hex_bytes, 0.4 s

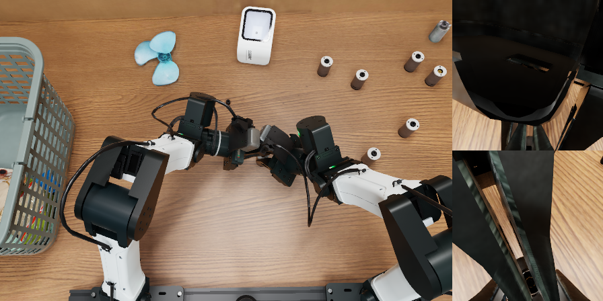R 60 858 288, -64 68 36, 48 0 88, 30. L 59 830 290, 94 33 -6, -6 -1 -100, 3. Camera 902, -3 94 33, 100 4 0

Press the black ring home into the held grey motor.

800800800800800800CE38118118147FC812809FBE
